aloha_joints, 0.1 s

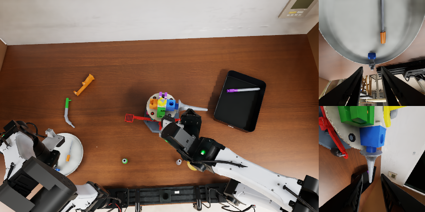R joints 54 72 45 -30 49 -44, 272 -93 180, 82 -14 -55, 55 -7 83, 39. L joints 47 91 56 -62 -14 62, 130 445 75, -25 7 -96, -28 -96 0, 40. Camera 30 31 903, 37 -2 -93, -5 -100 0
[0.825, 1.589, 0.982, -1.078, -0.245, 1.076, 0.42, 0.935, 1.258, 0.789, -0.517, 0.848, -0.761, 0.42]

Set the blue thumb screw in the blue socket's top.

[0.837, 1.610, 0.930, -1.011, -0.252, 1.081, 0.42, 0.935, 1.258, 0.789, -0.517, 0.848, -0.761, 0.42]
